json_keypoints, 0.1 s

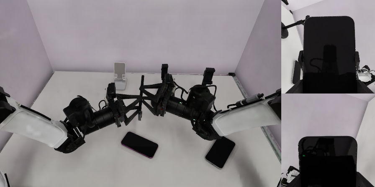R 304 0 250, 37 92 10, 30 -2 -95, 72. L 268 19 238, 42 -90 13, -31 -1 95, 72. Camera -170 4 676, 75 1 -67, 2 -100 1
{"right": {"points": [260.0, -110.9, 238.0, 290.5, 0.8, 293.7, 318.5, -1.0, 206.3]}, "left": {"points": [217.7, 126.3, 223.1, 253.9, 18.0, 281.9, 282.9, 19.3, 194.7]}}

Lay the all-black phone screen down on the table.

{"right": {"points": [260.0, -110.9, 238.0, 293.8, 0.6, 283.5, 315.2, -0.8, 216.6]}, "left": {"points": [217.5, 126.5, 221.6, 251.8, 17.4, 286.4, 284.6, 19.9, 184.0]}}
